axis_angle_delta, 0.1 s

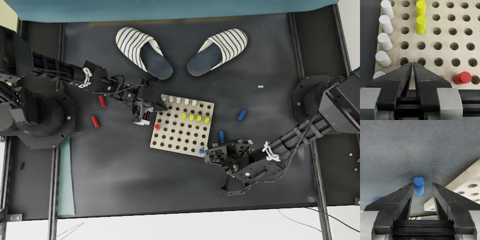R -110 -121 19, 49 7 -87, -9 100 3, 24. L 11 67 35, -17 -72 -68, -97 23 0, 0. Camera -219 23 875, 22 -1 -98, -5 -100 0

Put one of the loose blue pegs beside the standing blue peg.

right position: 0.4 -0.5 -0.7; rotation: -0.70 -0.72 0.04 1.4; gripper: 2.3
